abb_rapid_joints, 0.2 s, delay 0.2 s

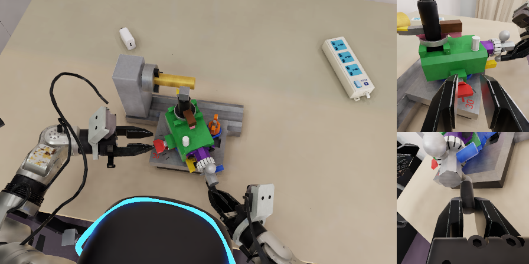R joints -10 -53 41 -28 80 8 -3, 239 -17 70, 57 76 -31, 46 -61 -64, 15. L joints -22 53 -9 6 -45 7 -64, 292 140 121, 39 -90 -21, -92 -40 3, 26. Camera 46 -38 710, 44 13 -89, 28 -96 0
T_ROB_R: MoveAbsJ [-10.1,-52.7,40.5,-28.5,80.3,7.6,-3.1], vmax, fine, tool0;
T_ROB_R: g_MoveTo 14.7;
T_ROB_L: MoveAbsJ [-21.6,53.4,-9.2,6.4,-44.6,7.1,-63.7], vmax, fine, tool0;
T_ROB_L: g_MoveTo 25.7;

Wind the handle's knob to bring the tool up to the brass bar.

T_ROB_R: MoveAbsJ [-10.1,-51.6,41.4,-30.3,79.2,8.0,-4.8], vmax, fine, tool0;
T_ROB_R: g_MoveTo 0.0;
T_ROB_L: g_MoveTo 25.9;
